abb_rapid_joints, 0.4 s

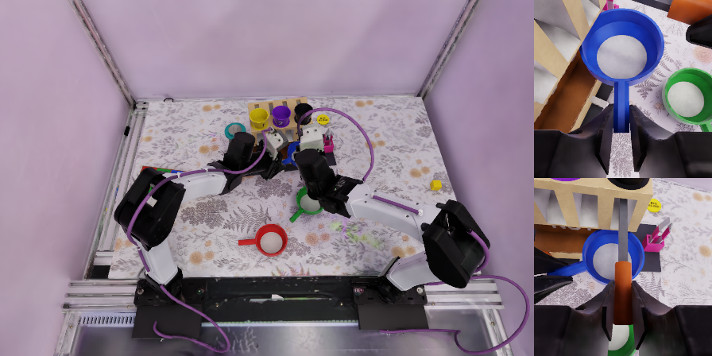R joints 47 82 50 3 40 9, 345 -93 187, 93 5 -36, 12 -98 17, 18. L joints -34 102 56 20 23 11, 367 -13 121, 47 -79 -41, -86 -51 0, 16. Camera -180 15 967, 50 2 -86, 0 -100 -2
T_ROB_R: MoveAbsJ [46.9,82.3,50.2,3.3,39.8,9.1], vmax, fine, tool0;
T_ROB_R: g_MoveTo 17.8;
T_ROB_L: MoveAbsJ [-34.3,102.3,55.6,19.5,22.9,11.1], vmax, fine, tool0;
T_ROB_L: g_MoveTo 15.9;

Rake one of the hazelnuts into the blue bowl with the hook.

T_ROB_R: MoveAbsJ [47.4,81.6,48.5,3.3,39.7,8.9], vmax, fine, tool0;
T_ROB_R: g_MoveTo 0.0;
T_ROB_L: g_MoveTo 0.0;
